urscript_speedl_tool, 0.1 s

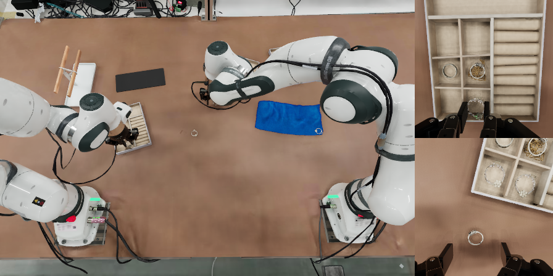R 28 1016 557, 0 100 -4, 100 0 -9, 68. L -350 996 357, 0 100 -1, 95 0 31, 26. Camera 1035, -1 93 35, 100 1 0

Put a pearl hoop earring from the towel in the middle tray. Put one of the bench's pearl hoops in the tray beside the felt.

speedl(in_tool([-0.002, 0.003, -0.003, 0.00, -0.02, 0.02]), a=5) # right
rq_move(60) # right
speedl(in_tool([0.000, 0.000, 0.000, 0.00, 0.00, 0.00]), a=5) # left
rq_move(254) # left
